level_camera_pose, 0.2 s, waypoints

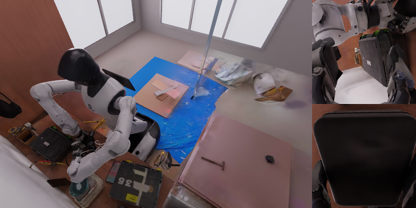R -620 1239 626, 17 98 -1, -7 1 -100, 105. L -555 1030 491, -36 35 87, 21 93 -29, 65. Camera 1278, 0 76 65, 100 0 0
R345810407517598499493501400105 L361757373464535587521593471065

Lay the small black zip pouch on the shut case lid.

R345804406517598499493500400064 L361757373464535587521593471066
